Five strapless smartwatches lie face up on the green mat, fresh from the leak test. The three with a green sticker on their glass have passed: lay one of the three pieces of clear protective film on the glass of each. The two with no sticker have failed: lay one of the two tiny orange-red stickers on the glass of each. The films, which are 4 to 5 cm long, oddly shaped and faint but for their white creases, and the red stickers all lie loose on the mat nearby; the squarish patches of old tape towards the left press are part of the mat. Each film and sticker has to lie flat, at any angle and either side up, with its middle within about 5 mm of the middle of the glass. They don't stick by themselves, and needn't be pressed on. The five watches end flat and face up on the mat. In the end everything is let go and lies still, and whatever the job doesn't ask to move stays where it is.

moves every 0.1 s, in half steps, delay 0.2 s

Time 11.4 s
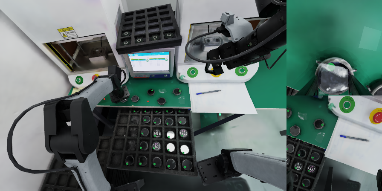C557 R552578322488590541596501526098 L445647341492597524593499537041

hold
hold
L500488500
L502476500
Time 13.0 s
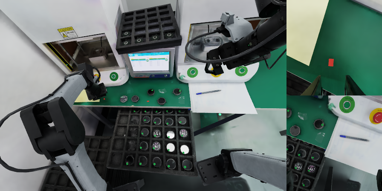C557 R552578322488590541596501526098 L413643343488597522592502540027

L495494513505508497500
L493494513505506497500
L495492513505504497500
L495492513505504497500
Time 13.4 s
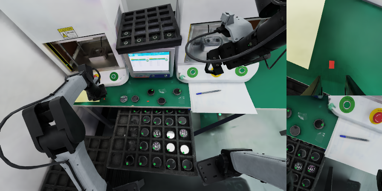C557 R552578322488590541596501526098 L413644343490597522593501537027

L495492513505504497500
L495492511505504497500
L496494507505502497500
L499496506
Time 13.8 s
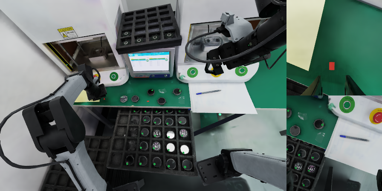C557 R552578322488590541596501526098 L413643344490597523593501536027

L501496504
L501496504
L501496504
L499496504
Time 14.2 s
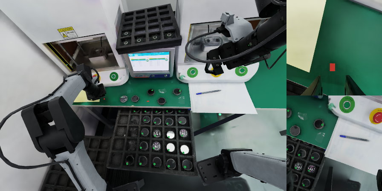C557 R552578322488590541596501526098 L412643344492597524594499535027

L499498504
L500498502
hold
hold
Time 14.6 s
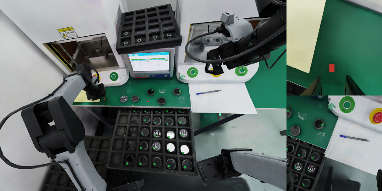C557 R552578322488590541596501526098 L412643345492597524594499535027

hold
L498514500500502500500
L497530497500504500500
L497540497
L499552489
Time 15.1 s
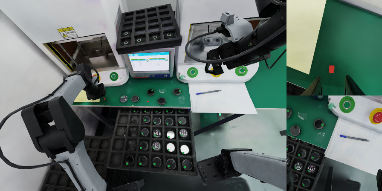C557 R552578322488590541596501526098 L412643346491596526594499535027

L499552487
L501548486
L501538488
L501534488
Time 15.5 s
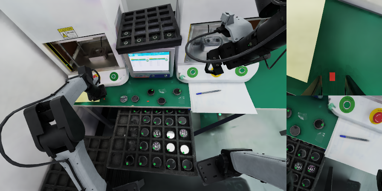C557 R552578322488590541596501526098 L412647346491596527594499534027

L501530488
L501528486494500499500
L502528482494500499500
L502526482492500498500
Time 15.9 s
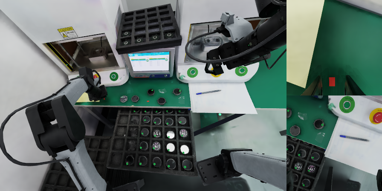C557 R552578322488590541596501526098 L411648347491596528594499534027

L502524482492500498500
L502520484494500499500
L502520484494500499500
L501516488
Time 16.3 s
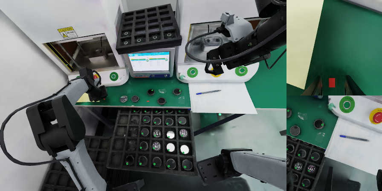C557 R552578322488590541596501526098 L412649346491596527594499534027

L499508496
L499506496
L499506496498500500478
L499506496498500500478
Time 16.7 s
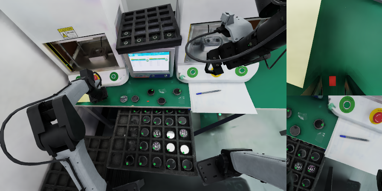C557 R552578322488590541596501526098 L412651345492596526594499534027

L499506496498500500491
L503506497
L503506497
L503506497
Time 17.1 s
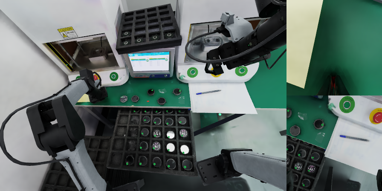C557 R552578322488590541596501526098 L411651345492596526594499534005

L501488496
L503468497
L518450492
L535432492
L574416492
L612400489
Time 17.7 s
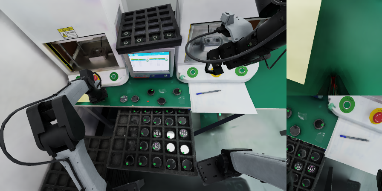C557 R552578322488590541596501526098 L412651344492597523594499534005

L641398490510496502500
L646410483508494502506
L640436477506488501500
L630456473503486503500
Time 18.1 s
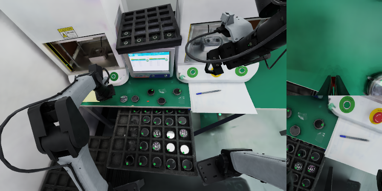C557 R552578322488590541596501526098 L433642342494597523596499529006

L612470472503484503500
L596472479505486503500
L563472487510486502500
L541472494510486502500
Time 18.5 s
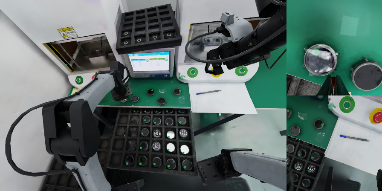C557 R552578322488590541596501526098 L453642338494598521596499529006

L520470501512488503500
L513466507514490503500
L504466509512492503500
L504464507512494503500
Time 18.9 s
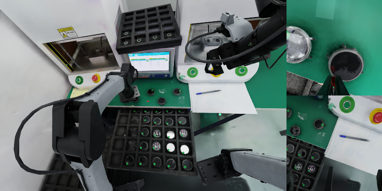C557 R552578322488590541596501526098 L460644336493598520595500533006

L504462507512494503500
L502462507510496502500
L502462507510496502500
L502462507510496502500
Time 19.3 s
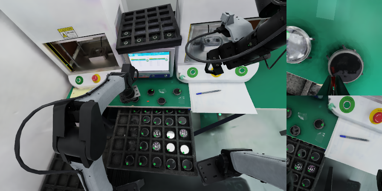C557 R552578322488590541596501526098 L460644336493598521594500534006

L502464507510498502500
L503468505508498502500
L500482502
hold
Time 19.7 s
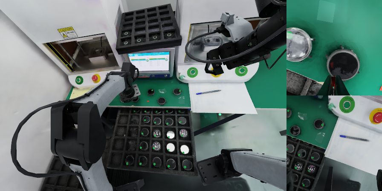C557 R552578322488590541596501526098 L461640337492597525594499535006

L498504500
L500504500
L500504500
L500504502
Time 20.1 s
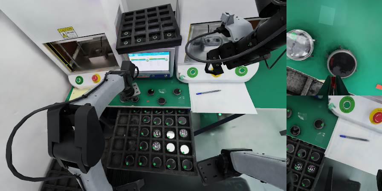C557 R552578322488590541596501526098 L461639337491596525593500536006

L500504502
L501504502
L501504502
L501504502
L500504502
L500504500
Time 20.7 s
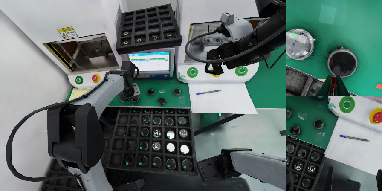C557 R552578322488590541596501526098 L461639337491596525593500536006

L500506500
L500506500
L500506500
L500506500
L500506500
L500504500
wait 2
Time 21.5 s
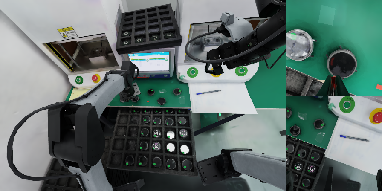C557 R552578322488590541596501526098 L461639337491596525593500536006

hold
L505516505
L512534511
L515542514
L517538516
L515522516
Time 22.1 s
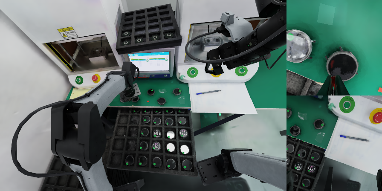C557 R552578322488590541596501526098 L461644337491597523594501535006

L513510516507498498500
L509502515507498498500
L508500510
L506500508
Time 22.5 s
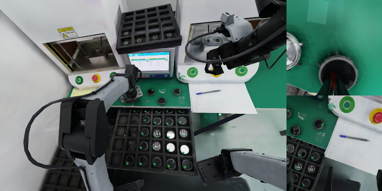C557 R552578322488590541596501526098 L462647339491597523594501535006

L507500506
L507500506
L505500505
L505500503
L503500503
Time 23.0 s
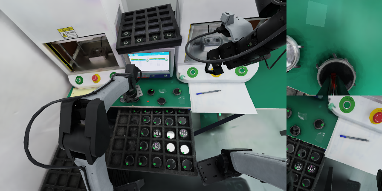C557 R552578322488590541596501526098 L463647339491597524594500535006

hold
hold
hold
hold
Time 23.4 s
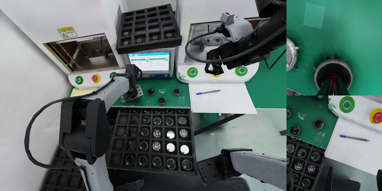C557 R552578322488590541596501526098 L463647340491596525593499536006

hold
L500502498498500500515
L500502498498500500515
L500502498500500500510
hold
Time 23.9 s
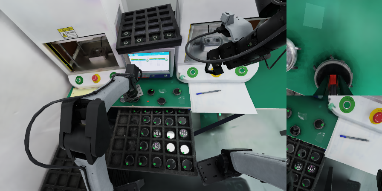C557 R552578322488590541596501526098 L463647340491596525593499536015

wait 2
R490524508498506500495 L500488498
R478548513496510499495 L500478498
R465590524492520498488 L500464498
R461612533494528499491 L500450500
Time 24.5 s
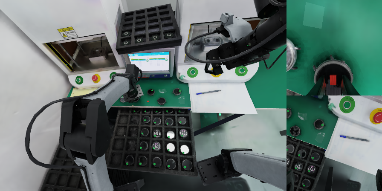C557 R551579322488591540597502526095 L463647340491596525593499536020

R463624542499536498486 L495428495504502501505
R467624551500540498490 L489412485506504501505
R468626556502542499486 L467384459510506502510
R469632558502542499491 L447360439514508503508
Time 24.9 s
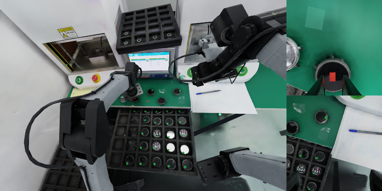C557 R542602324493595531599502516076 L463643339491597524593500536024

R467638551500542498486 L430360417515512506513
R468636548503540497490 L414374406513512507509
R469618542505538497489 L412394400511514507512
R473604534505534497493 L417406397509516506508
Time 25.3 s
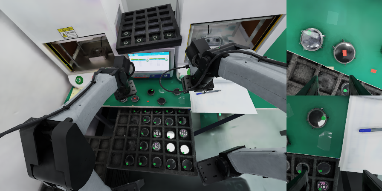C557 R537622328499596527600501501061 L457625332491594532594497533038

R483572529506526500500 L421408396509516506513
R488552522508518500500 L425406397511518507509
R497534514507512498500 L441420413507518506509
R498526508505506497500 L457438425505516505500
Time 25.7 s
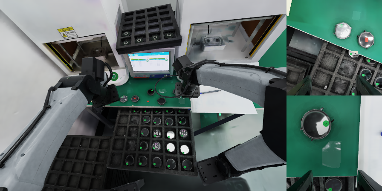C557 R533638332502597525599501488053 L443608318490591539595497531054

R501520502503504495500 L481470452500516502500
R505516497500504494500 L493488469498512501500
R507514496500502494500 L500496482498510501500
R508514494498502493500 L501496486498508500500
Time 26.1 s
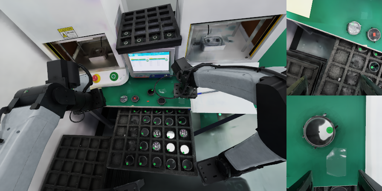C557 R531641334502596528599502486053 L435599309489589543596499527060

R508512494498502493500 L501496488
R510514494498502493500 L500494490
R508512494497502495500 L498494491
R506508493 L500494494
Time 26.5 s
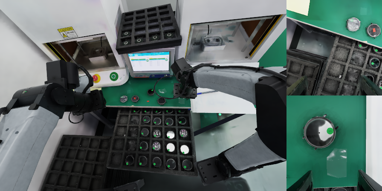C557 R531641334503596528599501485053 L435599308491590542597499524060

R503502497 L499496496
hold
hold
hold
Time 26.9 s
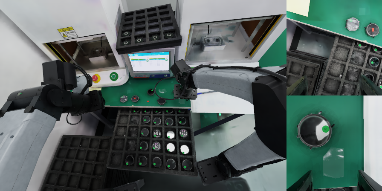C557 R532642333505596528599500484053 L435598307491590543597499523060

hold
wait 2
R497524495
R494546490
R494552490
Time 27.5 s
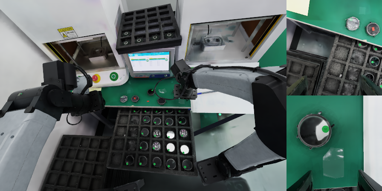C557 R532643333505596528599500484053 L435598307491590543597499523060

R494546500
R495526513506502501500
R494516517508502502500
R497512514506502501500
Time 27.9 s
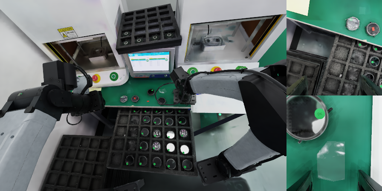C557 R532651330505597525599498485052 L435598307491590543597499523060

R498512510
R498512508
R499510504
R500510502
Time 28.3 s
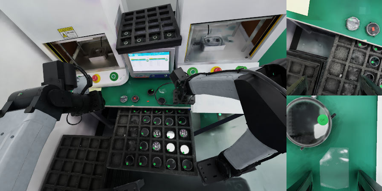C557 R531652331505596527599500484052 L435598307491590543597499523060

R500510502
R502510500
R502510500
R502510500
